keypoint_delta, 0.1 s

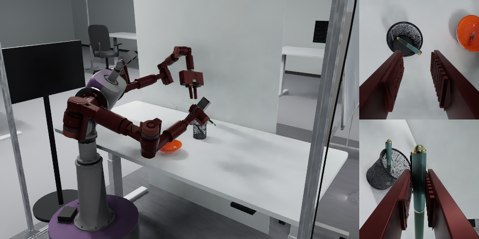R 120 623 1819, 18 38 91, 64 -75 18, 11. L 86 578 1993, 10 88 -46, -77 -22 -60, 25. Camera 827, 0 34 94, 100 0 0

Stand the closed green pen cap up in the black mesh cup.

R496501521520473508511493497 L457487550525503506526488492
